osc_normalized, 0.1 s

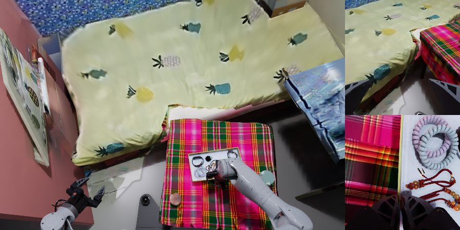R 344 -166 48, 0 12 -99, 99 17 2, 2. L 255 416 251, 75 -29 -59, -38 -93 -2, 79. Camera 74 46 1357, 44 3 -90, 4 -100 -1

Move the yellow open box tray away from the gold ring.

[0.099, 0.041, 0.017, 0.004, 0.015, -0.020, 1.00, 0.000, 0.000, 0.000, 0.000, 0.000, 0.000, -1.00]
